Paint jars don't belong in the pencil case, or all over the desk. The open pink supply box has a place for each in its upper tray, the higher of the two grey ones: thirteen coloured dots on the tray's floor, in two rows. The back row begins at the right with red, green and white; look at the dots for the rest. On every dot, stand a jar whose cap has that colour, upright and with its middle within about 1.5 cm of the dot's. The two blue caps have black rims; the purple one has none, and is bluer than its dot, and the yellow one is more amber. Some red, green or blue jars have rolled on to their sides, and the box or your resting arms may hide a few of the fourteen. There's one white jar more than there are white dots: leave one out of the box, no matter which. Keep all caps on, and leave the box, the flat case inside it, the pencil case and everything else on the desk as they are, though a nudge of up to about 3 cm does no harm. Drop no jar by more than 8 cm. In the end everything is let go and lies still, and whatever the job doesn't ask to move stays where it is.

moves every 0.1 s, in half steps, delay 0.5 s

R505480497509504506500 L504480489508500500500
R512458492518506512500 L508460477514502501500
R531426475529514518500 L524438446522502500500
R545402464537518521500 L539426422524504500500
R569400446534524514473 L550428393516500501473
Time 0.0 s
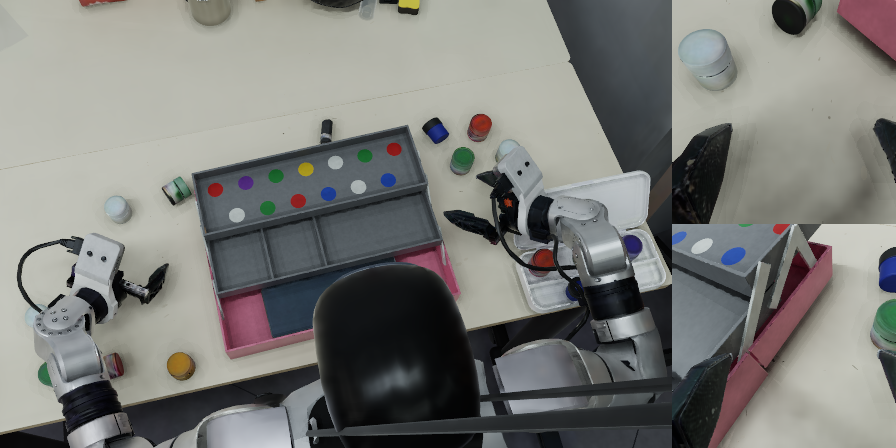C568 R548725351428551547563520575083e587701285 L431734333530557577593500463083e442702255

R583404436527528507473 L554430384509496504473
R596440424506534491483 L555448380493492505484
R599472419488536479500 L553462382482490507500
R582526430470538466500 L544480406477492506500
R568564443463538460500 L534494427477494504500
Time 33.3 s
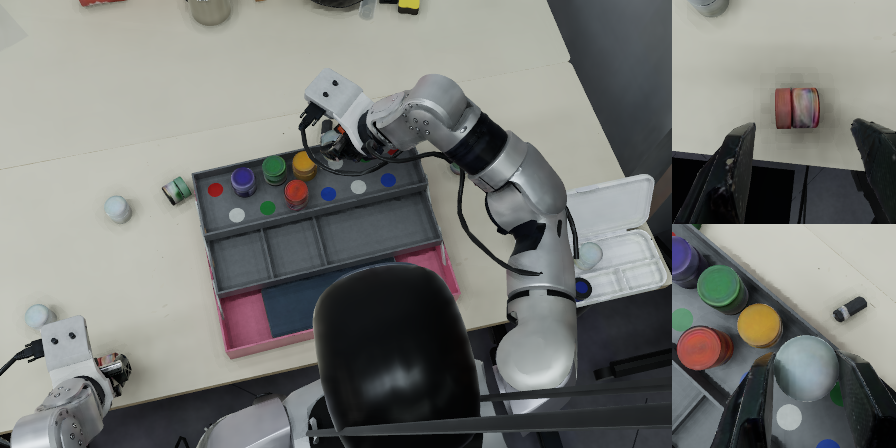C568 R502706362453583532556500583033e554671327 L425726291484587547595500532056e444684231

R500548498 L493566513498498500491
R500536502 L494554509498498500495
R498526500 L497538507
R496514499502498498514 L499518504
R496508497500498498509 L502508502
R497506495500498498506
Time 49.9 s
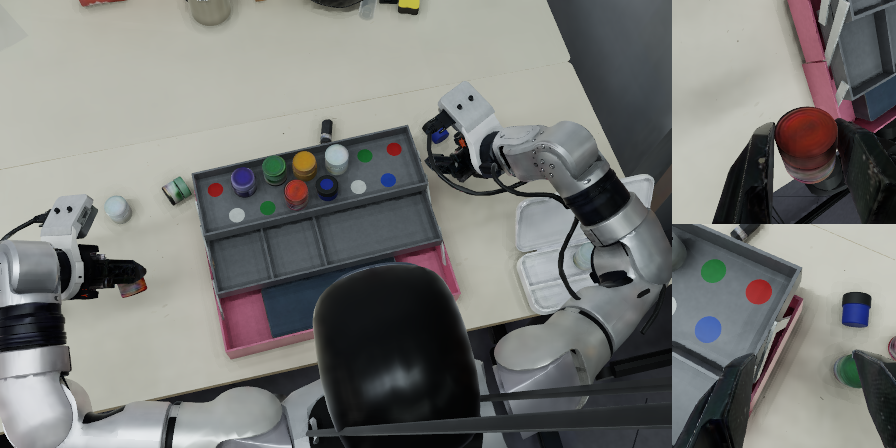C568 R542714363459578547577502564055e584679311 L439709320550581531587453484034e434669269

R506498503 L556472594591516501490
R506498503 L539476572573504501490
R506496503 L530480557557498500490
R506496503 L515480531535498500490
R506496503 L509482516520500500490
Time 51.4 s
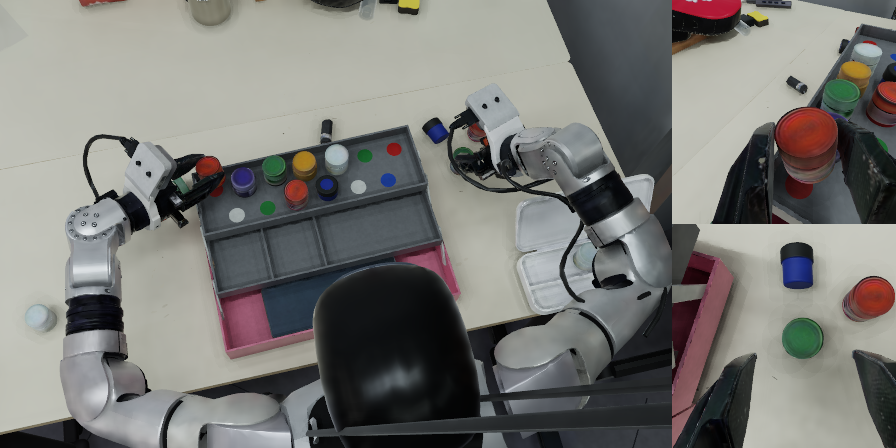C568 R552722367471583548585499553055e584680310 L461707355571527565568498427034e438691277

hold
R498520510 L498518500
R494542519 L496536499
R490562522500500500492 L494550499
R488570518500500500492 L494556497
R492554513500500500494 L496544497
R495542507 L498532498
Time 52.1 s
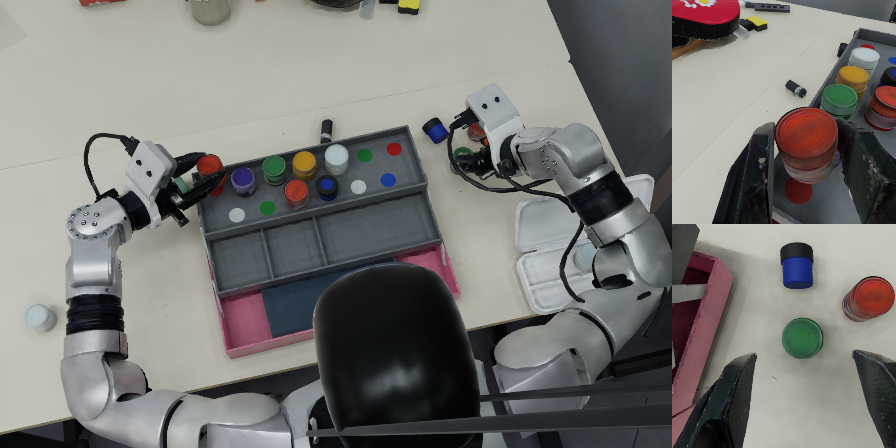C568 R552722367471583548585499553055e584681311 L461706355571526565568499426034e438691277

R496524501 L498520498498500502514
R496514497 L499514496498500502509
R495508495 L499510496496500501505
R495508495 L501508496
R495508495 L501508496
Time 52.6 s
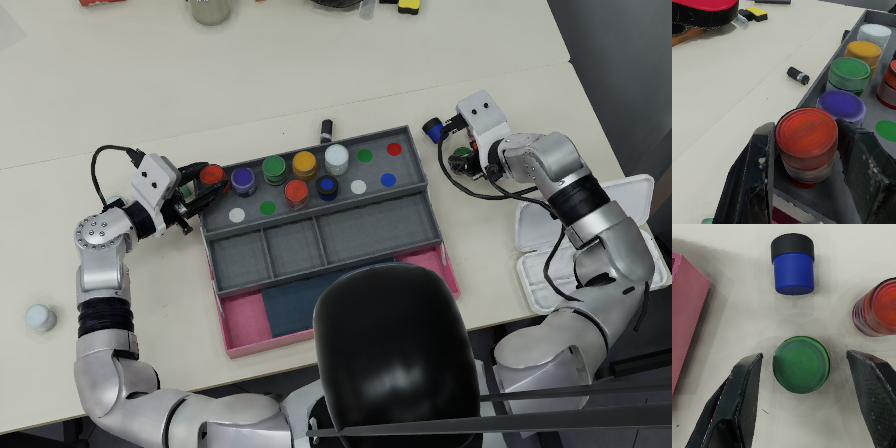C568 R551732371471582549586499552048e581685312 L461714355571525565568499426034e440695278

R495508495 L501508496
R497506495 L498506498
R496504497 L498504498
hold
hold
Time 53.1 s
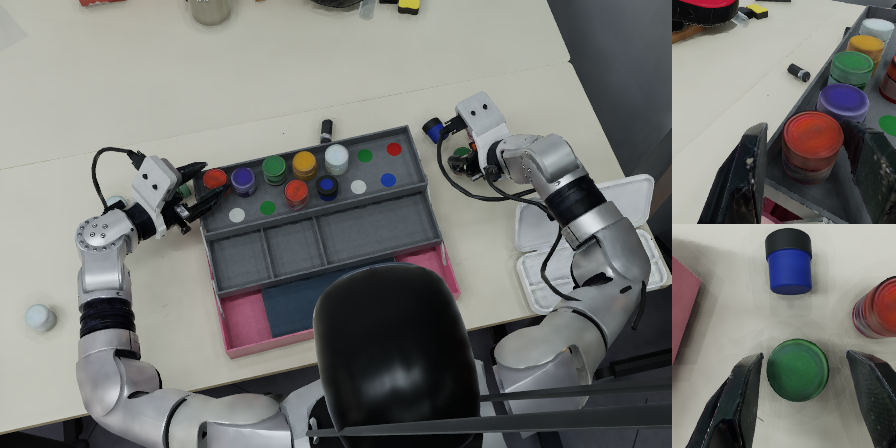C568 R551734372471582549586499552048e580686312 L461715355571525565568499426042e441695279

hold
hold
R500500500500500500474 L500486500
R500500500500500500474 L502472500
R500498500500500500484 L502446500500502500500
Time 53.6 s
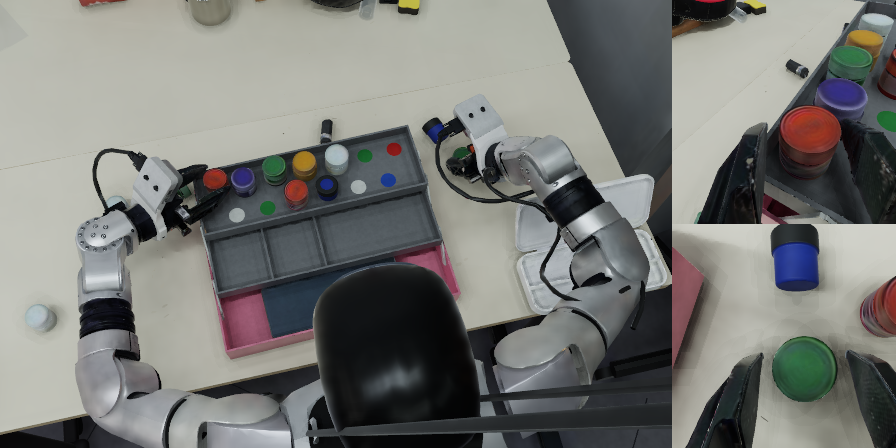C568 R551735371471583548585499552048e580686312 L461716355571526565567499426042e440695278

R500498500500500500490 L504426503502504498500
R500478500500498500490 L479410506500500510514
R500456500500498500490 L454410506498496522514
R486416497500488502490 L417476509480482539509
R474388495500480502490 L397552509464472552500
R448380486501470504490 L407622505451470556500
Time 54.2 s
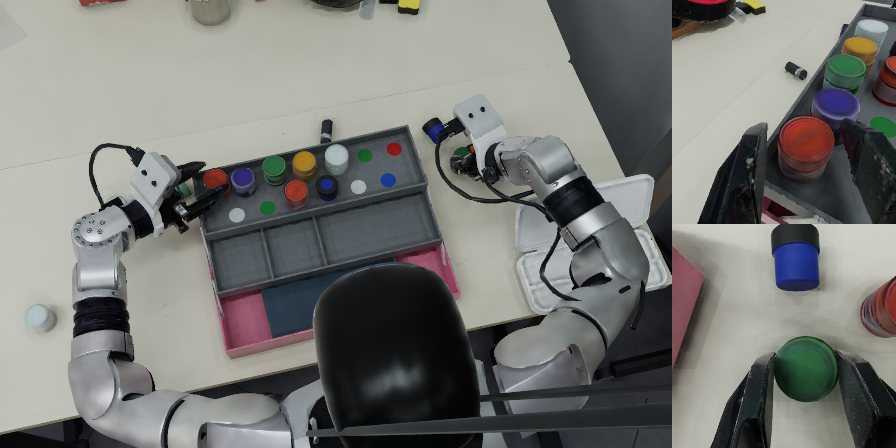C568 R551735371471583548585499552033e580686313 L461712355571529564567499426042e439692278

R429390477499464504490 L429646501447476557500
R398418469497458506490 L460630499455484544500
R384438468497456504490 L472602497465490536500
R374476468496458497490 L481556494482492521500
R377496471497460493490 L490524498492496511500
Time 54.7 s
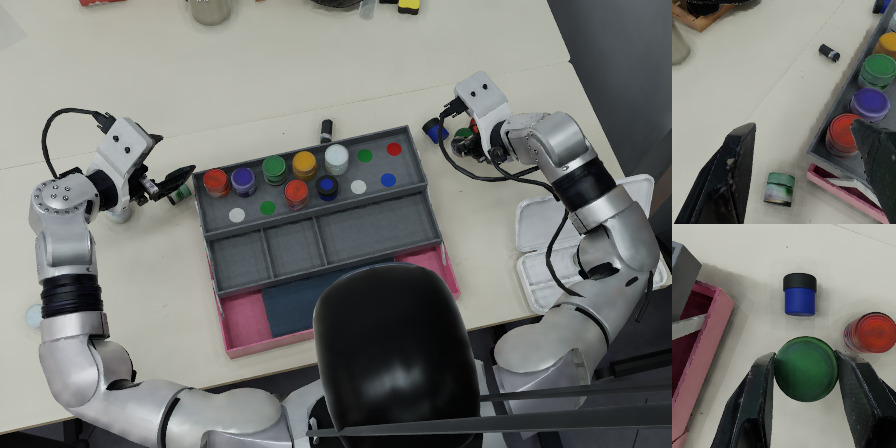C568 R548719372467582548581498559033e579679315 L447705357556552565572509431055e437682281

R406514480498472491490 L494504501
R435518490500482492490
R468512498501492496490
R487502502 L499498504
R497496504
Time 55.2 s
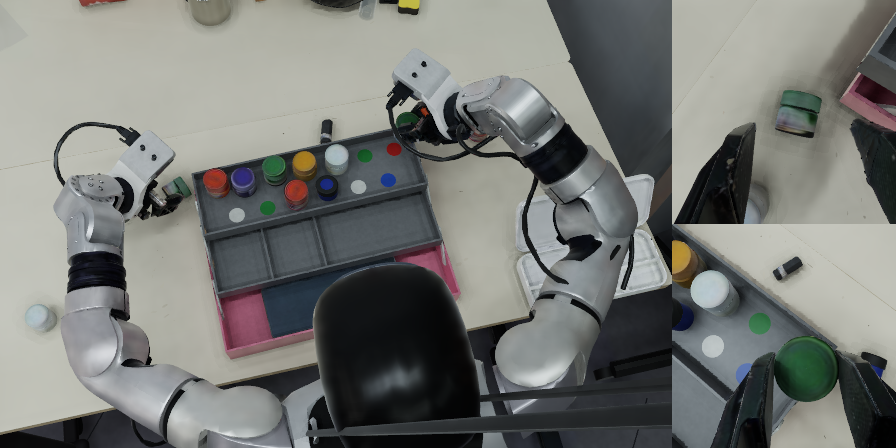C568 R523703367451580533557501582033e571670322 L440726356533579552575512435055e440683287

R499494504
R499494504
R499494504
R499494504
R500496502
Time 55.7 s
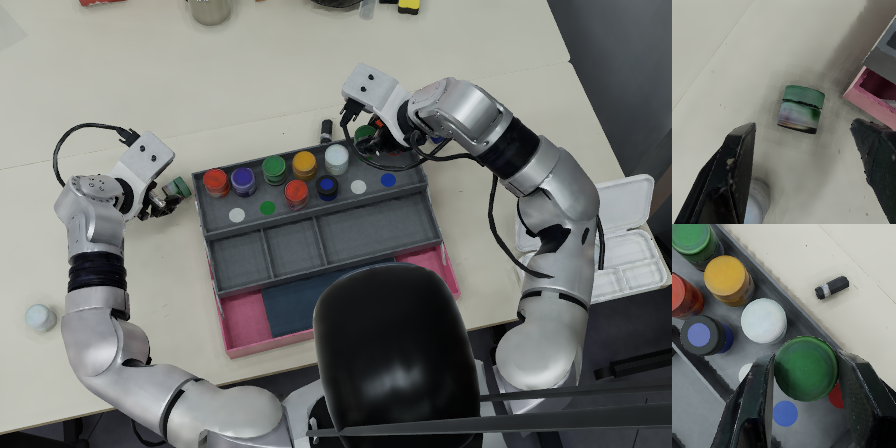C568 R513706365451583527548500588033e562670325 L440727356531580552575512436055e440683287

hold
hold
hold
R500516502 L502518509
R499536506 L503536515
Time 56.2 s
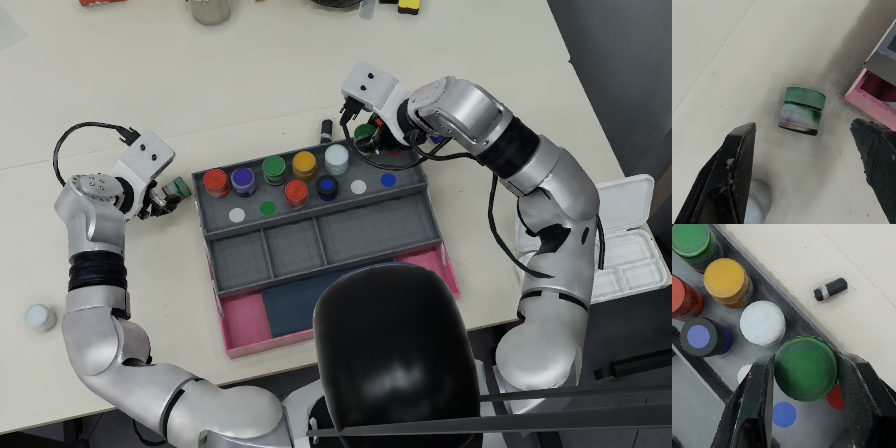C568 R513706365450583527548500588033e562670325 L440727356531580552575512436055e440683288

R499550504 L507554520
R498552500 L503558519
R498538500 L501546514
R496526499 L499532508
R496514497500498500514 L495514503
R499510496498500500509 L498506502
R501508496498500500506
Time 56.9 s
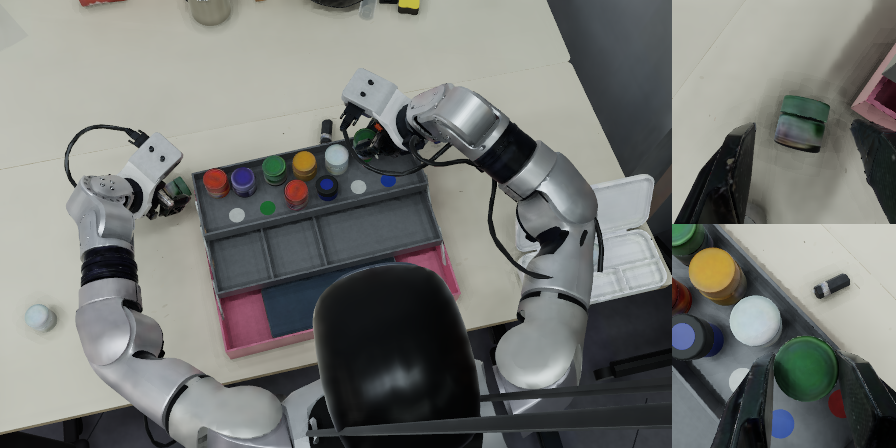C568 R513711366450582527548500588033e562673325 L442733359532580551576511435056e443686291

R501508496
R499508496
R499506496
R501506496
R500504498
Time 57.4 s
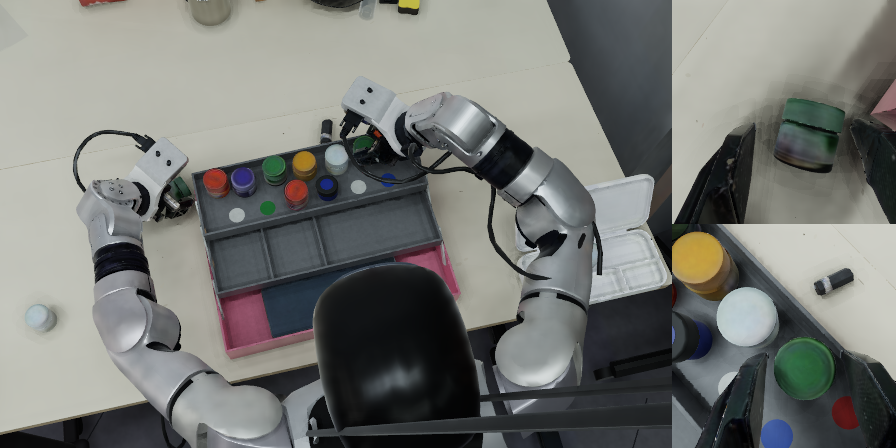C568 R513715366450582528548499588042e563675325 L441739360531580552576512436056e446688294

hold
hold
hold
hold
R500486500502500502500 L502500500500502500467
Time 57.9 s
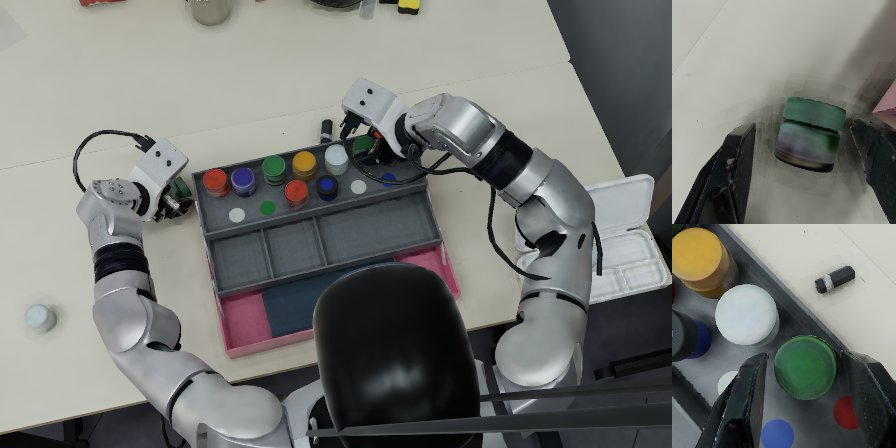C568 R513716366450582527548500588042e563676325 L441739360531580552576512436056e446688294

R500472502504502503500 L502500500500500500467
R504448499507504507500 L500500500500500500479
R509430496510504512500 L498500500500500500488
R541436477508510524514 L492488499500498500488
R566452462504516533514 L490474498500496500488
R585466451503522537509 L488450498502496498490
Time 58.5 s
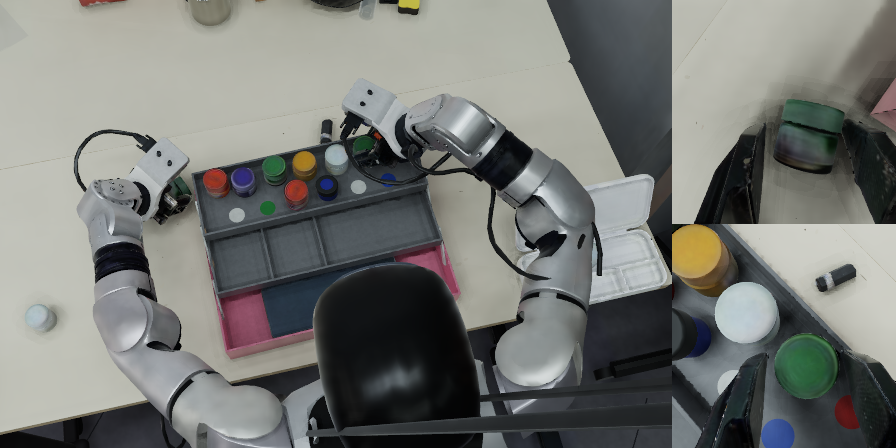C568 R513715366450582527548500588042e564676324 L442739360531580552575512435040e446688294

R577462449509524540500 L490434498505496497490
R570462454512526535500 L487438469504486480490
R567460460515526527500 L484450442501476464490
R564462463513526519500 L481468415505470450490
R570468464512526510500 L486478412515468444490
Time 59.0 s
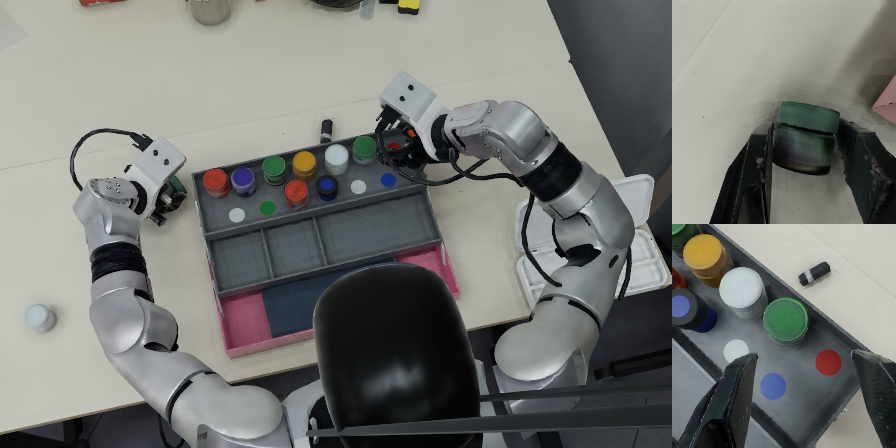C568 R523708362444575535557504582054e575677318 L440736360530580552576513436035e445687292

R576472463513530507500 L488482414523476455490
R584476463514532501500 L487472428530484469490
R603482458517544497500 L480474431530496491490
R623492450516554493500 L475482426527502507490
R641510441511564486500 L472494423510512532490
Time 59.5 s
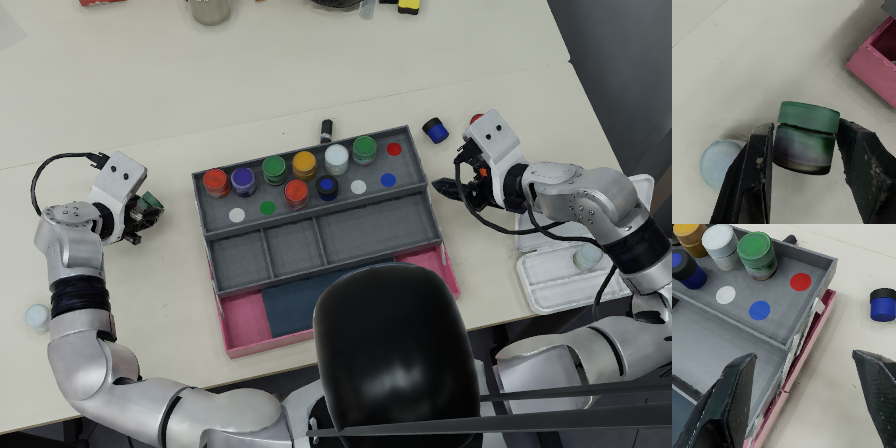C568 R542708351443565550573513567055e593681296 L434730347535575556586497449035e437684279

R650522441508570479500 L470502423497518550490
R639542441500570480500 L477506449488520551490e503450474
R631556441495570481500 L485510469488518543490e502468488
R596560453491556484500e464512444 L491512492496510524490
R570556462490542490500e472506462 L489520492495502513490
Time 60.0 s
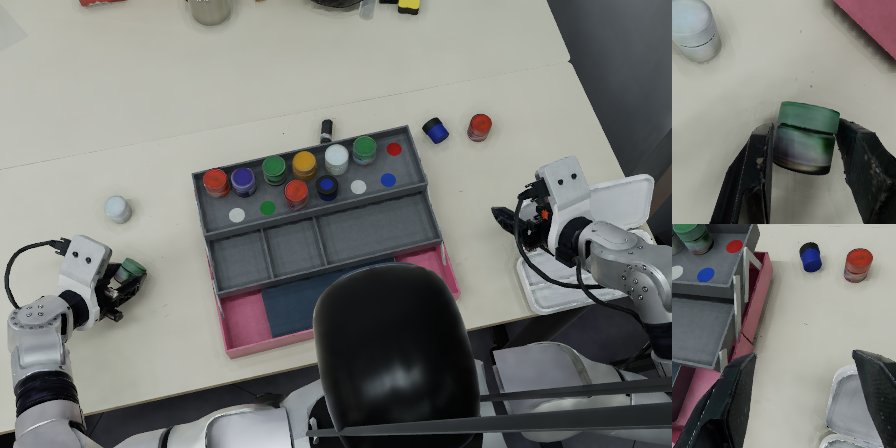C568 R563709339462561569591512540055e595687271 L429733324538566565590491456035e434682257

R530536479491520494500 L493518497
R515522485493510497500 L492518490
R504512489494502497500 L490512490497498504522
R502510488 L489506494498498502522
R502508490 L491504494498498502516
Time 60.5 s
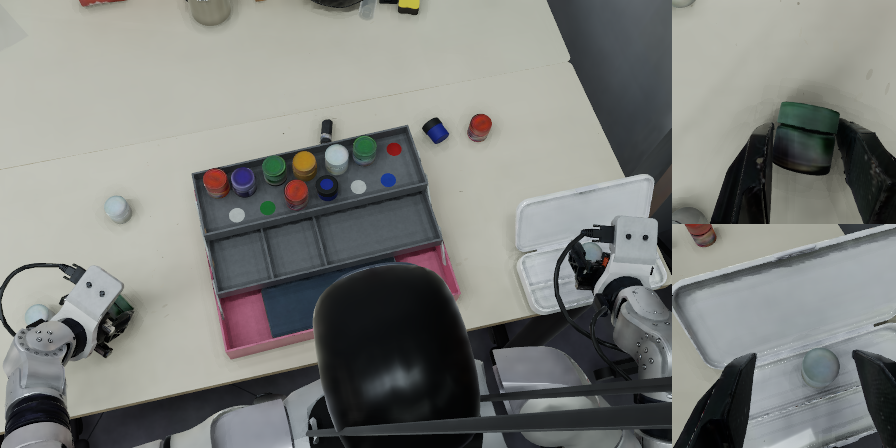C568 R588718328506562578600502491055e586694252 L426736314526579556583512446035e434674251

R500508490494500499500 L493502495
R500506492 L494504491
R499504494 L493504493
R496502497 L493500497
L494498499
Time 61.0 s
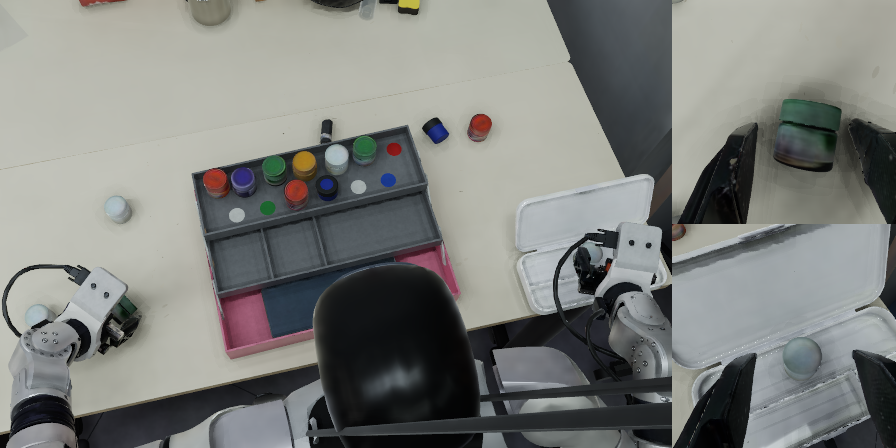C568 R591721327512563577599501484055e585695251 L426738315525579556583513446054e434676251

hold
hold
hold
hold
R502522513 L500494500495504495500
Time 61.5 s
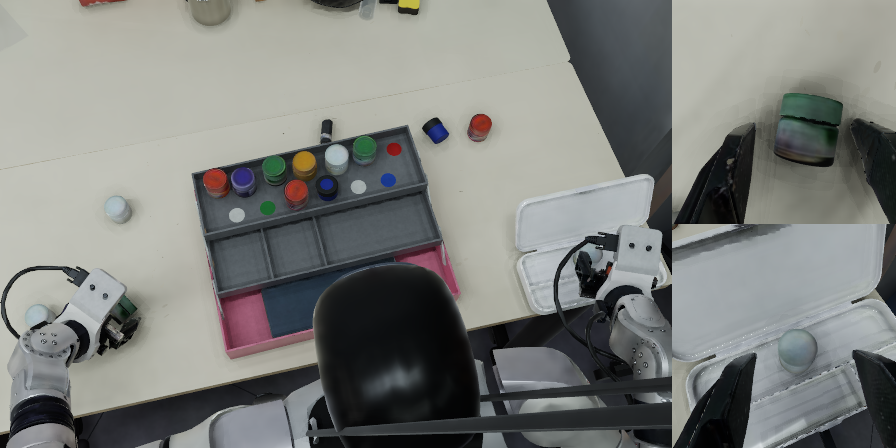C568 R591721326512565575599499484055e585694250 L425739314524579556583512446056e434676251

R505544525 L502490498490508490500
R511560530500500498492 L501480494479514482500
R513568527498502498492 L501478486470516476500
R510554520498502500494 L499468484457514478500
R508538514 L500466478449512480500
R505520505 L502474478439508501500
